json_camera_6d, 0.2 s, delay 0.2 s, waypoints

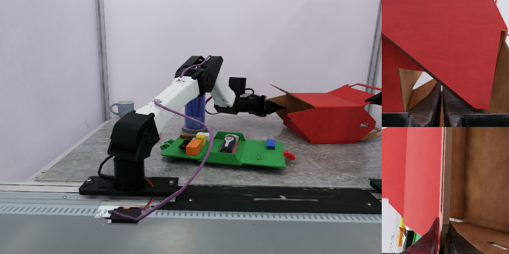R 579 -88 927, -65 2 76, 38 87 31, 2. L 338 -74 1084, 94 0 34, 9 -97 -25, 0. Camera 300, 0 -96 -26
{"right": {"position": [0.579, -0.088, 0.927], "rotation": [0.660, -0.488, 0.571, 0.381, 0.873, 0.305], "gripper": 0.002}, "left": {"position": [0.338, -0.074, 1.084], "rotation": [-0.329, -0.261, 0.908, 0.087, -0.965, -0.246], "gripper": 0.000}}

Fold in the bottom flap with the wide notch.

{"right": {"position": [0.579, -0.088, 0.927], "rotation": [0.660, -0.478, 0.580, 0.375, 0.878, 0.296], "gripper": 0.000}, "left": {"position": [0.356, -0.069, 1.078], "rotation": [-0.362, -0.245, 0.900, 0.085, -0.969, -0.230], "gripper": 0.000}}
